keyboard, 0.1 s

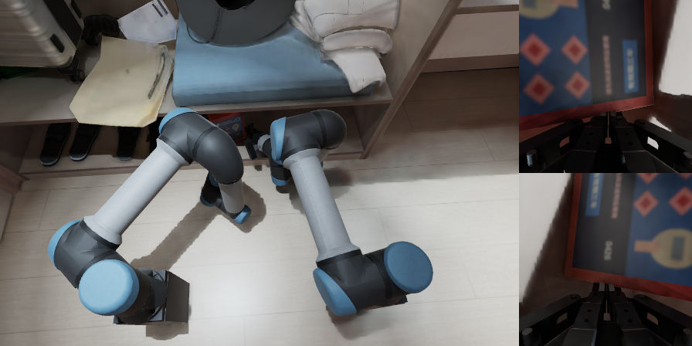R -73 1119 808, -53 43 73, -25 -90 35, 1. L -220 1120 757, -21 42 88, 9 91 -42, 1. Camera 1175, -1 89 46, 100 1 0

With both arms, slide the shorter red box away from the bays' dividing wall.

R> d5 s3 e1 x1 L> d5 s1 e1 x1
